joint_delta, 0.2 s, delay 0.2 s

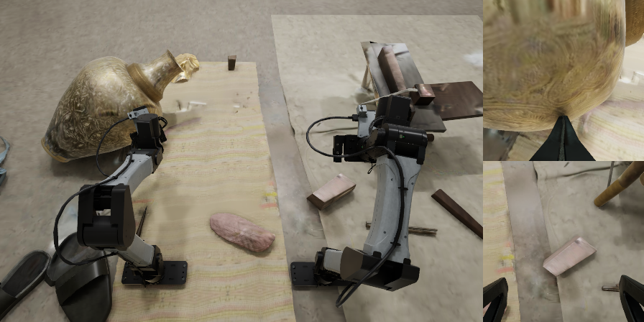R joints -13 76 97 -84 -6 -11, 271 -312 309, 47 -1 -88, -2 -100 0, 98. L joints -1 91 54 6 -25 -14, 449 332 169, 78 42 -47, 46 -89 -1, 0. Camera -139 -10 950, 51 1 -86, 1 -100 0

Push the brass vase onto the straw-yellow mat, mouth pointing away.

L466660657521376450500
